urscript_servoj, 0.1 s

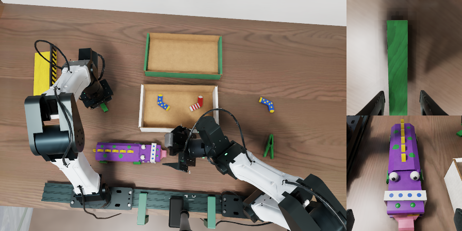R joints 43 79 26 10 -40 -29, 160 43 102, -1 86 -51, 100 0 -2, 90. L joints 7 112 70 -49 0 -25, 335 299 33, -1 0 -100, 56 -83 0, 33. Camera 10 23 925, 31 1 -95, 6 -100 1
servoj([0.7564, 1.3762, 0.4576, 0.1795, -0.7007, -0.5015]) # right
rq_move(3) # right
servoj([0.1274, 1.9512, 1.2265, -0.8574, -0.0043, -0.4446]) # left
rq_move(162) # left

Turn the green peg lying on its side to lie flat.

rq_move(1) # right
servoj([0.1318, 1.9534, 1.2156, -0.8542, -0.0040, -0.4300]) # left
